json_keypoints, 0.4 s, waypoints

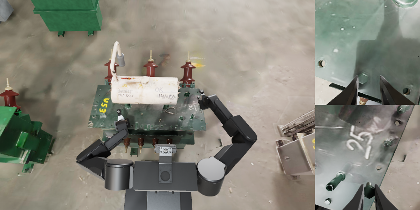R 529 -299 79, 16 13 -98, 38 -93 -6, 15. L 396 288 34, 43 16 -89, 32 -95 -2, 30. Camera -93 44 1251, 47 -1 -88, 2 -100 2
{"right": {"points": [509.8, -314.3, 196.0, 522.9, -282.6, 79.7, 536.0, -314.9, 77.6]}, "left": {"points": [344.4, 268.1, 140.4, 403.8, 264.3, 33.3, 388.1, 311.2, 34.4]}}

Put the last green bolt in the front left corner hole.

{"right": {"points": [525.1, -327.5, 171.0, 541.7, -305.3, 53.8, 548.6, -324.1, 52.9]}, "left": {"points": [345.1, 273.5, 139.0, 403.3, 272.0, 31.2, 387.7, 318.8, 33.5]}}
